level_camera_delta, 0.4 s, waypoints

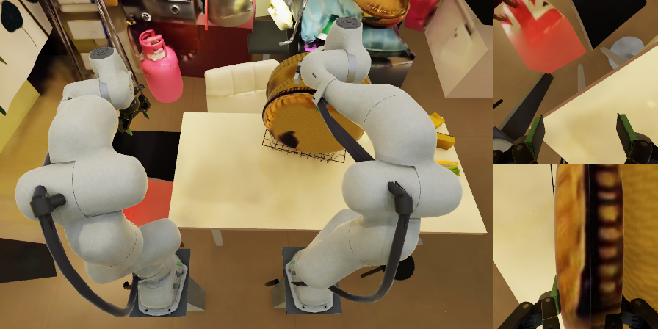R 284 840 720, 1 100 4, 24 -4 97, 47. L -399 924 674, 0 100 0, 57 0 82, 87. Camera 1193, 1 88 48, 100 -2 0

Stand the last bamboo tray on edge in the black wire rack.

R499499498500500500511 L500499500500500500501
